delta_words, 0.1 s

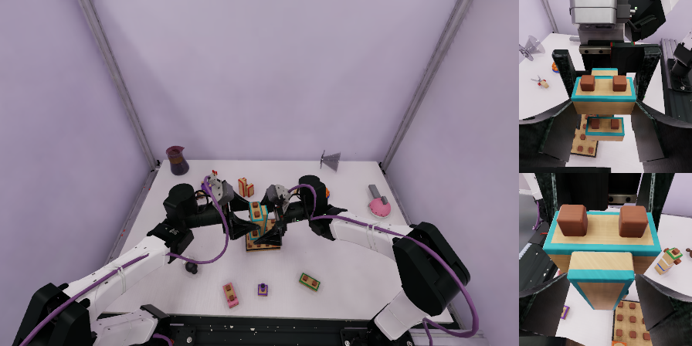R -18 610 375, -98 9 -18, -18 -1 98, 85. L -18 552 377, 98 0 18, 18 0 -98, 63. Camera 825, 0 71 70, 100 1 0

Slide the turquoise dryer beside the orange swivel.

R left 5 down 6 away 1 tipaway 0 open 1 L right 0 close 41
